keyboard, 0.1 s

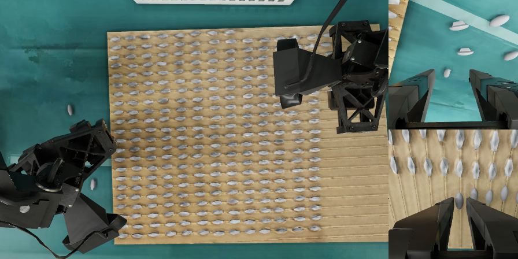R 201 647 97, -1 100 -3, -5 3 100, 6. L -215 640 16, -15 93 34, -89 2 -45, 29. Camera 686, -3 100 5, 100 3 0

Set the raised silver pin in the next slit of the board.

R> f1 x3 L> a3 f4 w1 x1
